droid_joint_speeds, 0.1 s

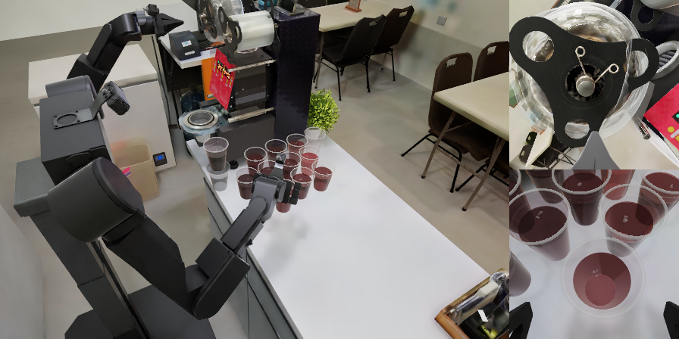R joints -22 11 16 -99 -28 20 70, 488 -78 141, 56 49 -66, 66 -75 0, 99. L joints 2 -68 43 111 47 -33 -40, 388 452 519, 99 -15 -2, -12 -69 -71, 0. Camera 69 -706 882, 35 66 -66, 89 -46 0

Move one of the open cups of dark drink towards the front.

[0.00, 0.01, 0.01, 0.01, 0.00, -0.01, -0.01, 0.01, -0.01, 0.01, 0.01, 0.01, 0.00, -0.01, -0.01, 1.00]
